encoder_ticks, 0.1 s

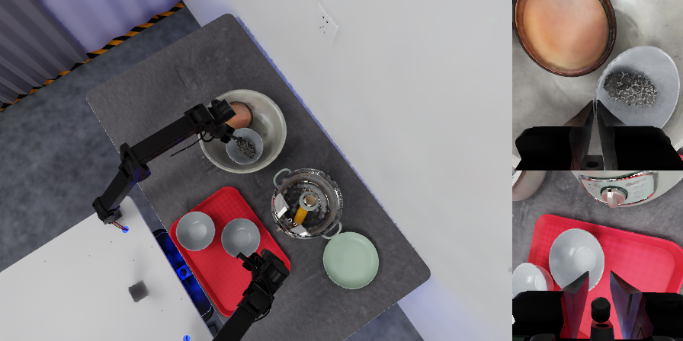R joints 16 101 82 -50 -21 6, 369 -136 141, 22 43 -87, 29 -88 -37, 25. L joints 0 138 135 -72 7 -27, 522 283 97, 24 -11 -96, 41 -89 21, 4. Camera 394 -107 1300, 11 18 -98, 82 -57 -1
2231,3196,2983,1475,1809,2111,25,2043,3623,3579,1229,2126,1743,4

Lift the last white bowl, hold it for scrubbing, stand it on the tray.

2231,3196,2983,1475,1809,2111,26,2042,3470,3495,1254,2202,1757,0
